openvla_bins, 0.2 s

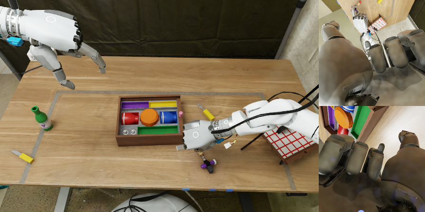R 110 150 849, -5 27 96, 98 18 0, 36, tips -66 -142 228, -62 -189 229, -31 -147 129, -10 -149 125, 9 -156 118. L -176 -72 556, 26 58 77, 88 -47 6, 68, tips -60 126 220, -59 207 221, -20 149 122, 1 151 118, 20 157 110. Camera 889, 0 -59 -80

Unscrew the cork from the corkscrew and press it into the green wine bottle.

138 133 127 130 120 116 95 128 128 128 128 128 128 128 128 128 128 128 128 128 128 128 128 128 128 128 128 128 190 128 128 128 128 128 128 128 128 128 128 128 128 128 128 128
